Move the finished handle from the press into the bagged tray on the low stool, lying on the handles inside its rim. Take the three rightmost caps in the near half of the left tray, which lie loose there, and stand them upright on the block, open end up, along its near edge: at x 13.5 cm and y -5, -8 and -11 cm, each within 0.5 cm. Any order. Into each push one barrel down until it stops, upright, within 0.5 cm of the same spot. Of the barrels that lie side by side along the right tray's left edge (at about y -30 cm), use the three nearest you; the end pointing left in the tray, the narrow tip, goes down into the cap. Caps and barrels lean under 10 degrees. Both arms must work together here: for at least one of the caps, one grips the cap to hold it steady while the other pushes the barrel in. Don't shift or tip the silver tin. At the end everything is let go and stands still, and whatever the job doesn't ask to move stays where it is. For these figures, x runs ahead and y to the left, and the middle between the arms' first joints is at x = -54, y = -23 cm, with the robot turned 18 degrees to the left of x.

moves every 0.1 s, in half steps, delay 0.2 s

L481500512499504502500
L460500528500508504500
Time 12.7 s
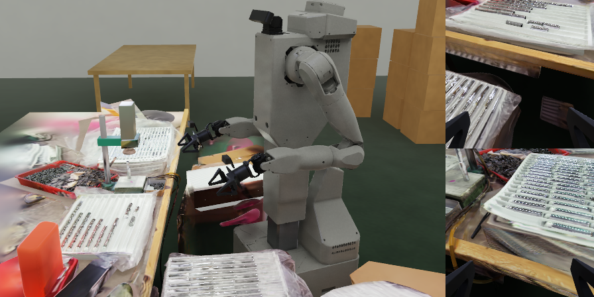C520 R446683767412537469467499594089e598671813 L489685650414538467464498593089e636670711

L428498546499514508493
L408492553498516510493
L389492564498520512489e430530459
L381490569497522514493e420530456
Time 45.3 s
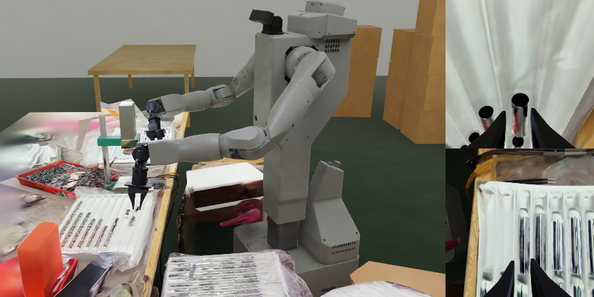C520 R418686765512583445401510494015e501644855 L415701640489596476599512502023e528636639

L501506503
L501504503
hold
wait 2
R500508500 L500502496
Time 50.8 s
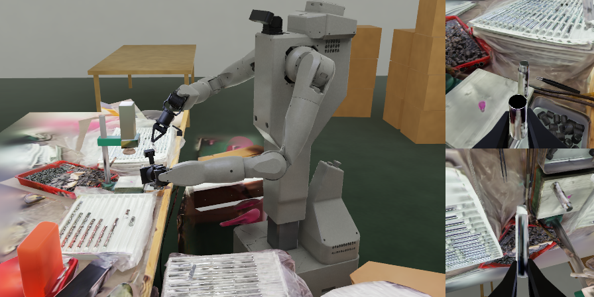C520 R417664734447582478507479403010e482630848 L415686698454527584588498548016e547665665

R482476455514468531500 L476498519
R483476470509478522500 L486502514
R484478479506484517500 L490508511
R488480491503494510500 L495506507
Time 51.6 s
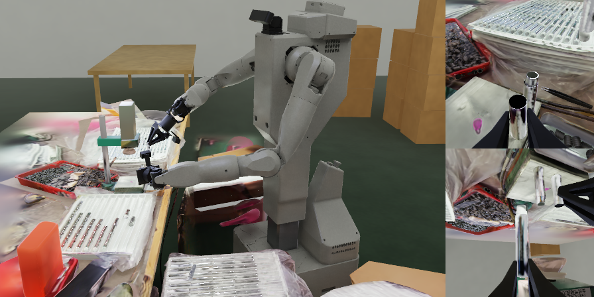C520 R415663722434568469542500409010e479629844 L410689704453525585587497549016e543664670

R490482503 L497494501
R496486500 L497496501
R496490500
R498496499
hold
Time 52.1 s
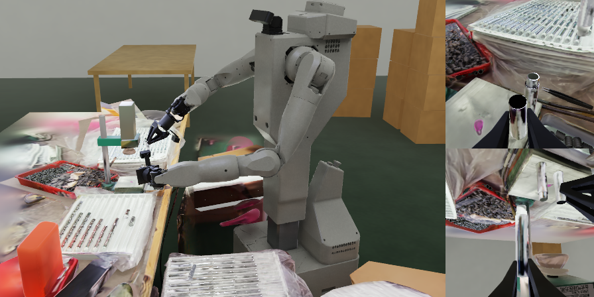C520 R414661722433568470541500409010e478629844 L409689704453525585587498549016e542664670

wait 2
R495504483 L500504500
R491510467 L498506499
R485516441 L498506499
R486518429 L498508499
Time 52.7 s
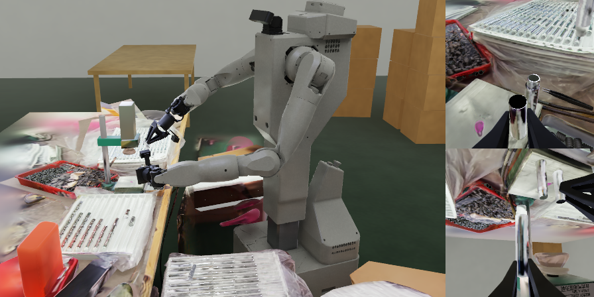C520 R413661721433568470541500409010e478629842 L409689704453525585587498549016e542664670

R487518431 L497506501
R489514443 L499506502
R492516463 L499506502
R495520479 L500504500
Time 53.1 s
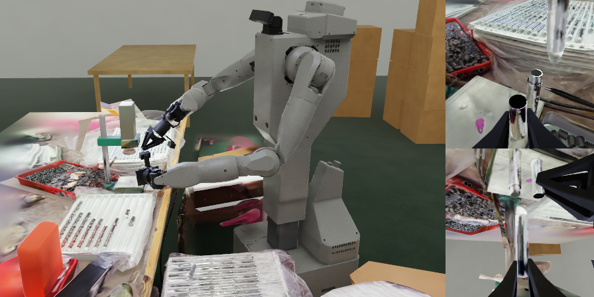C520 R411664709433568469541499409010e475633831 L409690704453525585587498549016e542663671

R497526490 L500504500
R498526493
R499518497
R503508497
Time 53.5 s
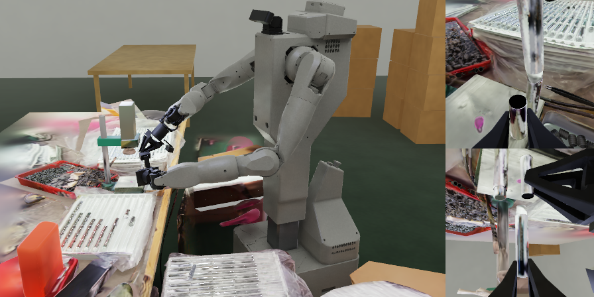C520 R409667705433568470541499409010e474634827 L409691704453525585587498549016e542663671

R503506497
R503506499
R503506499
R503506499
R503504499
R502504501
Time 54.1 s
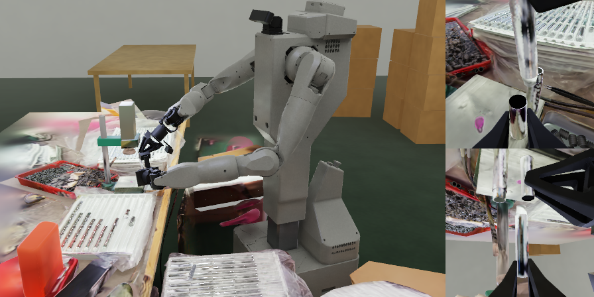C520 R409668705433567469541499409010e474635826 L409691704453525585587498549016e542663671

hold
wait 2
R498510495
R497518490
R497522490
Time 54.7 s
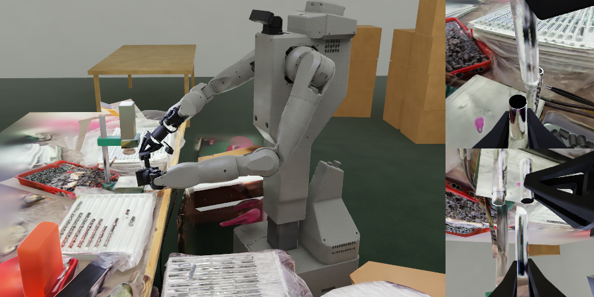C520 R409669705433567469541499409010e474635826 L409691704453525585587498549016e542663671

R499520491
R498514495
R499508497
R501504498
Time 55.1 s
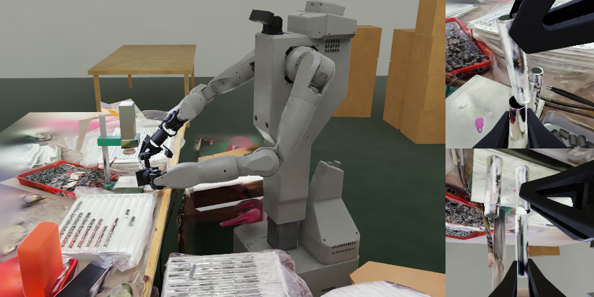C520 R408673703433568469541499409010e475636824 L409691704453525585587498549016e542663671

R503504499
R502506501
R502506501
R502506501
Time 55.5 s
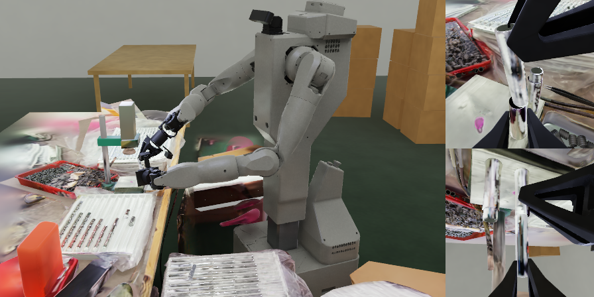C520 R408674703433567469541499409010e475636824 L409691704453525585587498549016e542663671

R500506500
R498506499
R498506499
hold
R498500499
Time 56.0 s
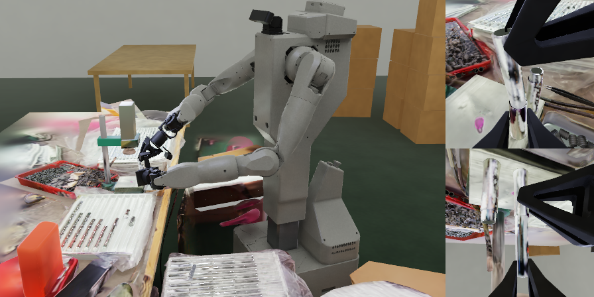C520 R408675703433567469541499409010e475637824 L409691704453525585587498549016e542663671

R500498500496500505500
R503498503493500512500
R507500505491500514500
R509500505491498514500
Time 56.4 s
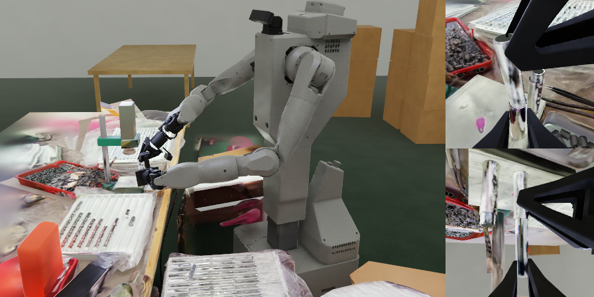C520 R408675702431565469541499409010e475637824 L408691704452525584587498550016e542663671

R505498504492498510500
R504498501495500509500
R502496501
R502496501
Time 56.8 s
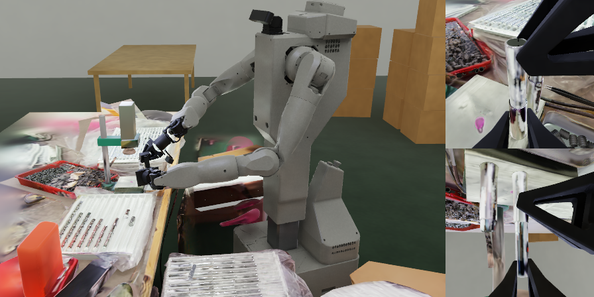C520 R409676703426558465541498409010e477638827 L409691704453525585587498549016e542663671

R500494500
R501494498
R499494497
R498496499
R500496500
R500500500
R498504499
R500510500
R500514500
R500524500502500494500
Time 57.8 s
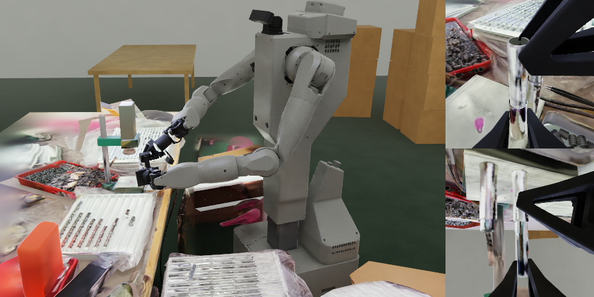C520 R409675703425556465541497409010e478639827 L409691704453525585587498549016e542663671

R500532500504500489500
R499530502509500480500
R500524500512500474500
R500518500512500473500
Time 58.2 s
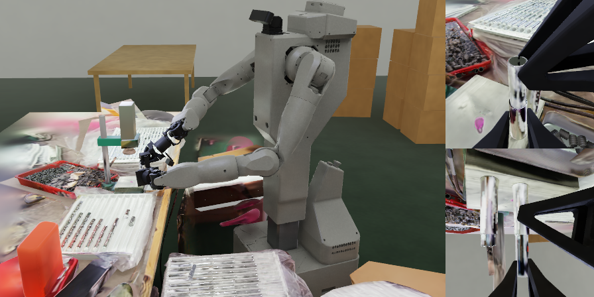C520 R409680703428560465541497409010e478639827 L409691704453525585587498549016e542663671

R498512499512500473500
R499510497510500478500
R498512499507500486500
R496506499504500495500
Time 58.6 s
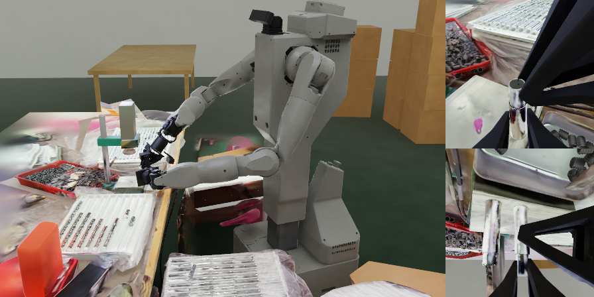C520 R410683704441575471541497409009e476638823 L409691704453525585587498549016e542663671

R497504501
hold
hold
R499504502
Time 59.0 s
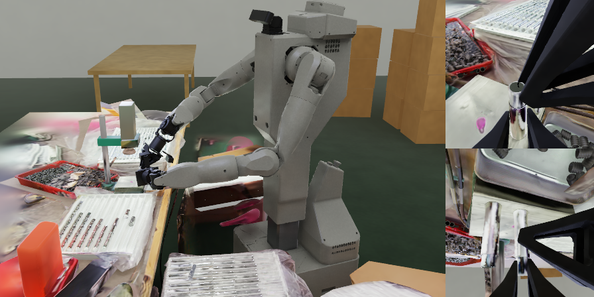C520 R409684703444578473541498409009e475638821 L408691704452525584587498550016e542663671

R499504502
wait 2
R499502502501500498514
R499502502501502498505
hold
R501498496
hold
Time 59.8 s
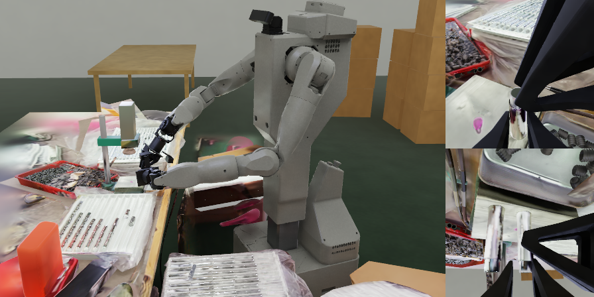C520 R409685704444579474541498409016e475638821 L409691704453525585587498549016e541663671

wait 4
R500488500
R498476499
R512464509 L500502500500500500514
R526454516497502501500 L500500500499500502513
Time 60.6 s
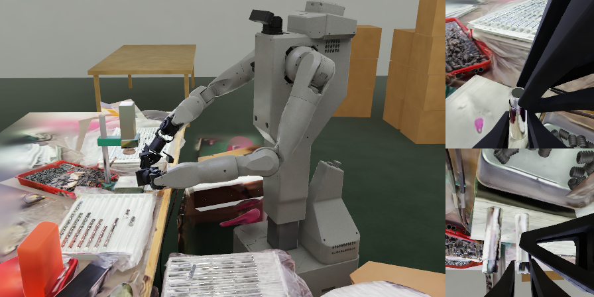C520 R410685704445579474540498408014e475638821 L409691704453525585587498549016e541663671

R541440540493512491500 L500502500500500500508
R544436565492522482500
R537442586485538471500 L512498479
R531456596482550461500 L523496460
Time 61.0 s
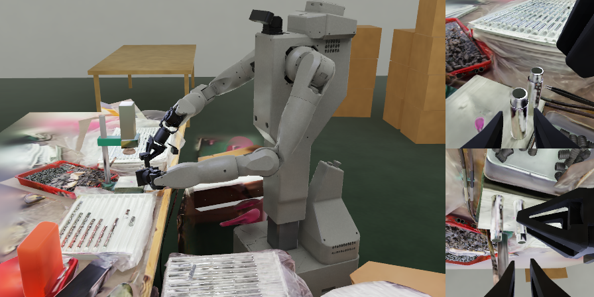C520 R416673708447581474535493406014e475636826 L409691704453525585587498549028e542663671

R516480595480556456500 L530492436490502498500
R502500588480558456500 L530494417482502496500
R497508584480558456500 L526484394458508493500
R497510584481558454500 L521472378438514490500
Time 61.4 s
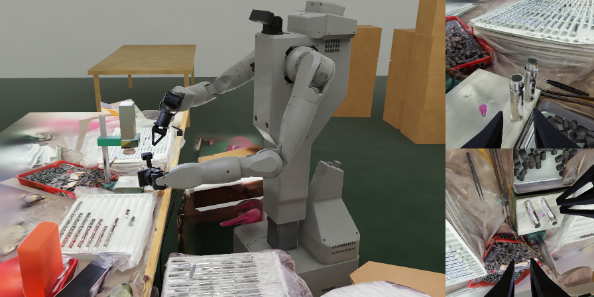C520 R421664725463590478495474403014e479635837 L413690697454528584588499548028e544663666

R495508588481560454500 L508456362424516491500
R494508587482560455500 L495444351424514493500
R495514583481558454500 L486460365424514493495
R494518579481558454500 L481478382425516489495
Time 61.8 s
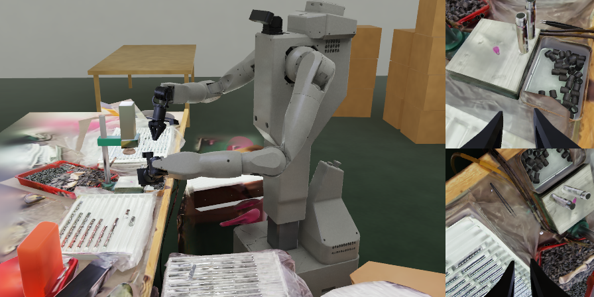C520 R420663740484595474447469421014e484635845 L418688675466565568593510536028e544655648

R490536573481558454500e531496543 L471492404426516488500
R487550564481558453500e531500537 L464498412423516489500
R483558558482558455500 L458496410423516489500
R481560553484556458500 L456492416425516489500
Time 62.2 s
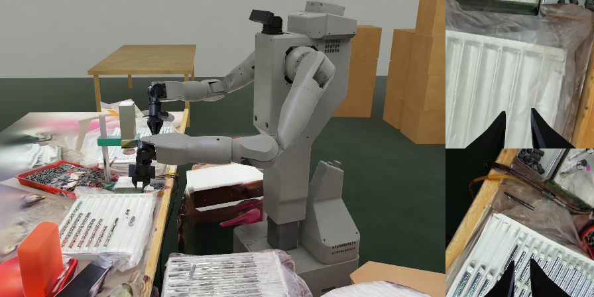C520 R418666754503592461413483454014e490636852 L415687653479594528597517517023e535640637

R491560535487544465500 L458492434441514493500
R497558525489532472500 L466498453455512494500
R500552511492516486500 L480518467478506496500
R500546504498506495500 L486532476492500497500
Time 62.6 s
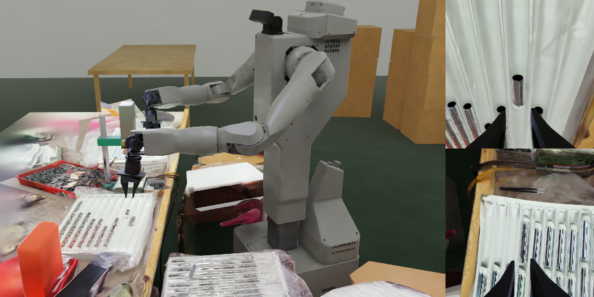C520 R414676764511585449401506489014e495639855 L409688637487598483599513500023e524630638

R502528501 L495524490
R498510499 L499508497
L497496503
hold
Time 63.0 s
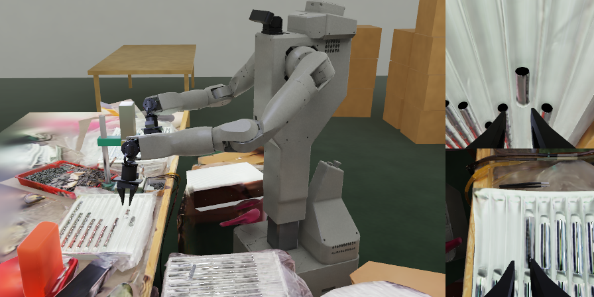C520 R415683764513583446401511494014e498642854 L407693632489596476599511498023e521629641

hold
hold
hold
hold
hold
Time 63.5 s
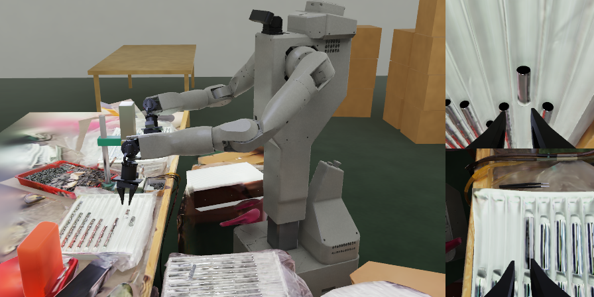C520 R415683764513583446401511493014e498643853 L407693632489596476599511498023e520629642

R496506499 L501516503
R494512500 L502532507500496500500
R494514498 L504542508
R497516497 L507548509
R499512497 L507540505
R500508500 L506530502
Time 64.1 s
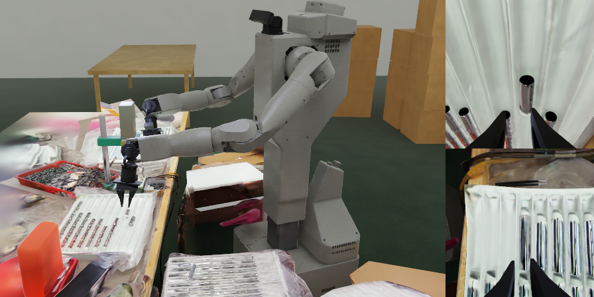C520 R414685764513583446401511494014e498643853 L406697633488596476599512499023e520630643

R500504500 L503518499
R499504502 L502512501
R502504501 L502508501
L502506501
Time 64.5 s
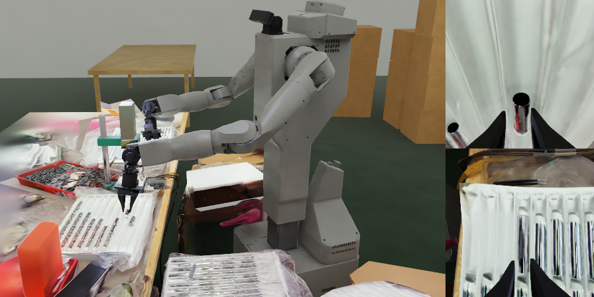C520 R413687764512583446401511494014e498644852 L406701634489597476599511500023e520631645

L502506501
L502506501
L502506501
L502504501
L502504501
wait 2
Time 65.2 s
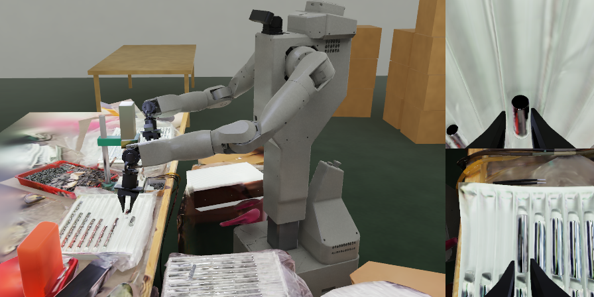C520 R413687764512583446401511494014e498644852 L406702634489596476599511500023e520631645

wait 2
R500506500 L501500496
R503512499 L502502490
R503516499 L501502492
R504520501 L502502494
R502516501
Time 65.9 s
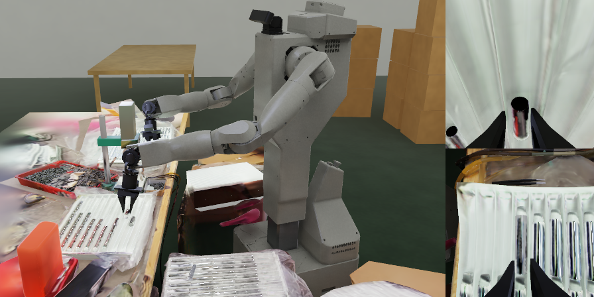C520 R413687764512583446401510494014e498644852 L406702634489596476599511499023e520632646

R502510501
R502508501500502500495 L501500498500498500495
R502508501500502500495 L501498498500498500495
R504508501501500498495 L501498498500498500495
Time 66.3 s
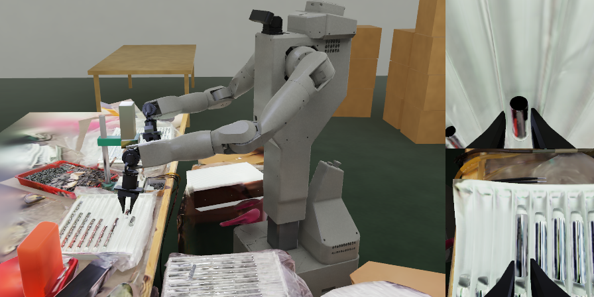C520 R413689764512583445401510493013e498644851 L407702633489596476599511499022e520632646

R504506501501500498495 L501500498500498500495
R504506501501500498495 L498500499500500500495
R502506501500500500495 L500500500500500500495
R502506501500500500507 L501500498500500500507
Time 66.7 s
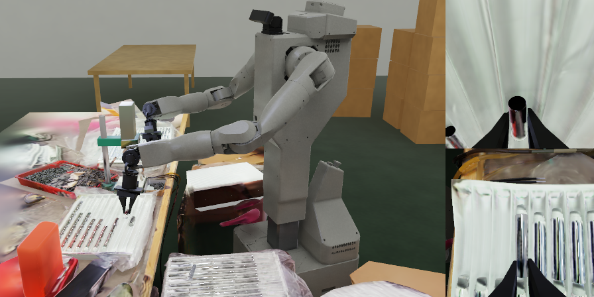C520 R413689764511583445401510494010e498645851 L407702633489596476599511500017e520632646

R502506501
R502506501
R502504501
R502504501
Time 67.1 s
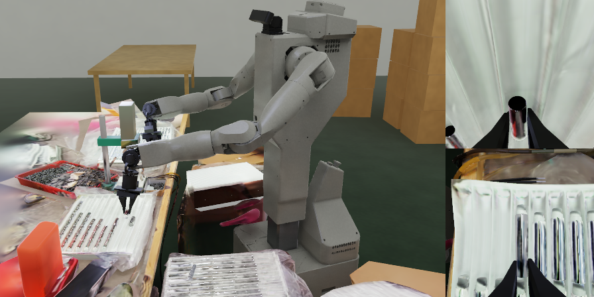C520 R413689764511583445401509494010e499645851 L407702633489596476599511500016e520632645

R502504501
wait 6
R502484501 L500480500500500500505
R502466501 L500460500
R503452497504494506500 L505452510509498503500
R503440492505486510500 L505452515519494505500
R505440487509474521500 L515466529534492506500
R499438480512468532500 L525482541542490507500
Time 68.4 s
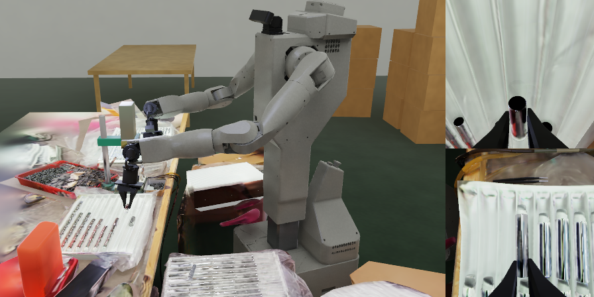C520 R415687763512584448401509493010e498644852 L407696636488597481599513500016e522632643

R501434475514460537500 L538492554550488508500
R503430474515456540500 L541494558553488507500
R503428474516454542500 L539492561555490507500
R504426472518454543500 L536488560555490507500
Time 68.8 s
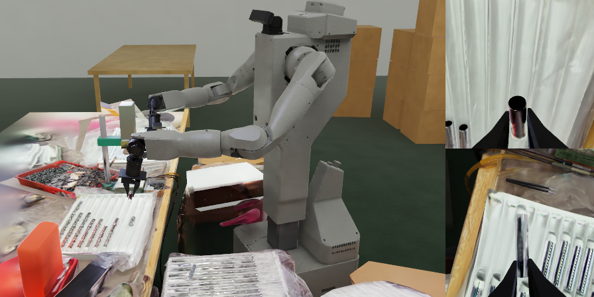C520 R418681760505591459405492469010e495639855 L410689646481598511598518513016e528635638

R504428472518456543500 L532488565554488509500
R505428470516456542500 L531492567554488509500
R504432467517454540500 L526502575555490507500
R500438464519454541500 L517510581555490507500
